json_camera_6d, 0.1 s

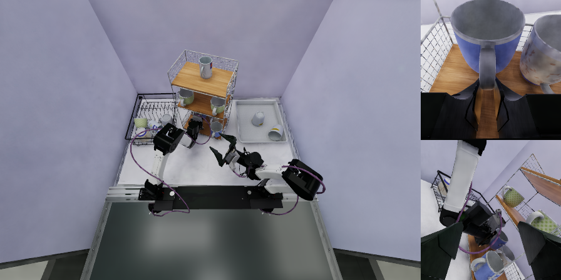R 32 13 801, -87 -48 -11, 49 -81 -31, 91. L -72 -150 1121, 20 -79 58, 98 18 -10, 15. Camera 956, -1 -50 -87
{"right": {"position": [0.032, 0.013, 0.801], "rotation": [-0.058, 0.328, -0.943, 0.488, -0.815, -0.313], "gripper": 0.091}, "left": {"position": [-0.072, -0.150, 1.121], "rotation": [0.022, -0.587, -0.810, 0.979, 0.176, -0.101], "gripper": 0.015}}

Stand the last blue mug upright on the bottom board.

{"right": {"position": [0.032, 0.013, 0.801], "rotation": [-0.059, 0.327, -0.943, 0.487, -0.816, -0.313], "gripper": 0.091}, "left": {"position": [-0.078, -0.144, 1.134], "rotation": [0.013, -0.609, -0.793, 0.981, 0.163, -0.109], "gripper": 0.000}}
